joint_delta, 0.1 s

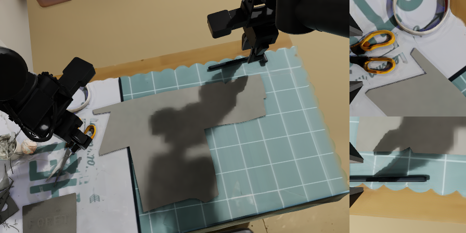R joints -96 -28 125 -65 -33 23 59, 556 -237 47, -4 0 -100, 100 8 -4, 35. L joints -78 45 -85 -88 104 84 23, 414 233 42, -4 -2 -100, -63 -77 4, 65. Camera 160 39 756, 34 -7 -94, -19 -98 0

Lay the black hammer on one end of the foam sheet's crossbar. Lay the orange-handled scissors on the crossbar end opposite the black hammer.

R499497500500502498498501 L458515432482531456502501
